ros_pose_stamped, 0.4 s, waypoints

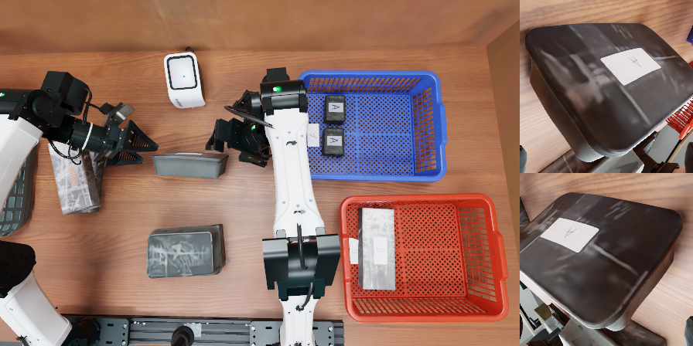R 430 -95 117, -17 71 -69, -17 -71 -69, 86. L 429 97 116, -18 -71 -68, 19 -71 68, 86. Camera 305 -196 699, 13 4 -99, 1 -100 -4
right_pose: {position: {x: 0.4302, y: -0.0947, z: 0.1169}, orientation: {x: -0.917, y: 0.044, z: 0.113, w: 0.379}}
right_gripper: {position: 0.0860}
left_pose: {position: {x: 0.4291, y: 0.0973, z: 0.1160}, orientation: {x: 0.916, y: 0.052, z: -0.122, w: 0.379}}
left_gripper: {position: 0.0861}

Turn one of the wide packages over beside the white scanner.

right_pose: {position: {x: 0.4225, y: -0.0874, z: 0.1006}, orientation: {x: -0.915, y: 0.062, z: 0.118, w: 0.381}}
right_gripper: {position: 0.0858}
left_pose: {position: {x: 0.4266, y: 0.0930, z: 0.1015}, orientation: {x: 0.916, y: 0.044, z: -0.134, w: 0.377}}
left_gripper: {position: 0.0863}
